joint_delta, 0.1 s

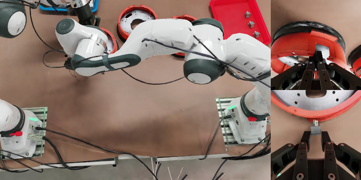R joints 71 58 2 -58 -2 115 90, 233 218 64, 0 -1 -100, -28 -96 1, 24. L joints -35 33 7 -107 -32 117 -38, 434 181 48, -44 -21 -87, 49 -87 -4, 0. Camera -249 8 1085, 34 -2 -94, -7 -100 0

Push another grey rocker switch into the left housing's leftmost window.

R494500500500500502494476 L506524491488476539529499
